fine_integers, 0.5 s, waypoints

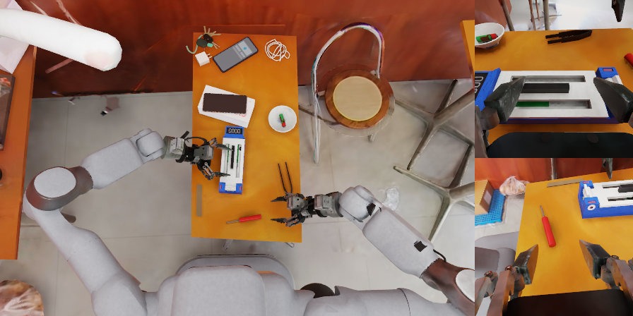R 278 -150 82, 2 75 -67, 100 -3 0, 59. L 447 -8 73, -7 -86 -50, -100 9 -1, 87. Camera 118 -30 1391, 25 0 -97, -1 -100 0
27776,-14989,8179,-17465,-17063,-7866,5879,44738,-796,7311,14992,-16433,8740,8709

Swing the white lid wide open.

27782,-14983,8186,-17463,-17061,-7873,5960,47549,17,6140,14080,-15324,9583,8820
